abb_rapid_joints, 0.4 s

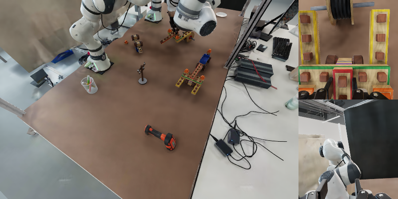R joints 7 40 -6 -65 92 62 -96, 591 -194 527, -49 87 9, 85 50 -14, 47. L joints -63 31 11 -95 11 115 -115, 441 65 155, 13 29 -95, 85 -52 -5, 31. Camera 821 -1087 765, -29 48 -83, 87 49 -2
T_ROB_R: MoveAbsJ [7.4,39.6,-6.1,-64.9,92.0,62.3,-95.6], vmax, fine, tool0;
T_ROB_R: g_MoveTo 47.4;
T_ROB_L: MoveAbsJ [-62.8,30.5,11.1,-95.0,11.4,115.2,-115.3], vmax, fine, tool0;
T_ROB_L: g_MoveTo 31.1;

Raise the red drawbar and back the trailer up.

T_ROB_R: g_MoveTo 47.8;
T_ROB_L: MoveAbsJ [-65.7,31.8,13.4,-100.2,15.9,120.4,-122.2], vmax, fine, tool0;
T_ROB_L: g_MoveTo 0.0;
